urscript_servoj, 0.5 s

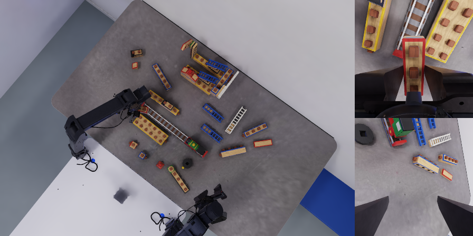R joints -14 53 48 -44 -12 97, 271 -329 183, 65 7 -76, 74 -31 60, 76. L joints -19 111 94 -71 -1 -129, 360 193 109, 2 -1 -100, -93 -37 -2, 31. Camera 296 -116 1526, 10 9 -99, 61 -79 -1
servoj([-0.2510, 0.9298, 0.8331, -0.7685, -0.2092, 1.7007]) # right
rq_move(35) # right
servoj([-0.3315, 1.9328, 1.6354, -1.2323, -0.0111, -2.2560]) # left
rq_move(164) # left

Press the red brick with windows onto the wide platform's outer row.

rq_move(34) # right
servoj([-0.4717, 1.8461, 1.5042, -1.2009, -0.0144, -2.1370]) # left
rq_move(255) # left
